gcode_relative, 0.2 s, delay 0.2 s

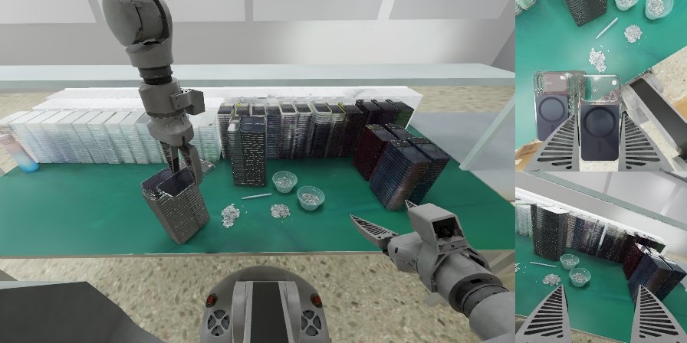R 107 -271 292, 92 -3 -40, 10 -95 30, 119. L 198 217 335, -1 -1 -100, -52 -86 1, 73. Base. Camera -225 26 688, 78 0 -63, 0 -100 0

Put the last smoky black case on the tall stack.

T2 G91 G1 X6.3 Y10.2 Z-1.2 A0.2 B0.0 C0.0 S68.2
